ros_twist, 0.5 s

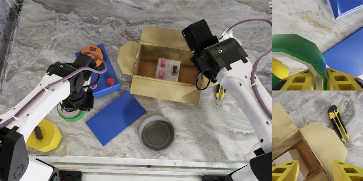R 356 -201 219, 42 -25 -87, -68 -73 -12, 42. L 243 212 86, -6 4 -100, 3 -100 -5, 13. Camera -3 -5 935, 35 3 -94, 4 -100 -2

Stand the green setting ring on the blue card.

right_twist: {linear: {x: -0.004, y: 0.015, z: 0.001}, angular: {x: -0.19, y: -0.02, z: 0.30}}
right_gripper: {position: 0.030}
left_twist: {linear: {x: -0.035, y: -0.109, z: -0.027}, angular: {x: -0.07, y: -0.10, z: 0.06}}
left_gripper: {position: 0.000}
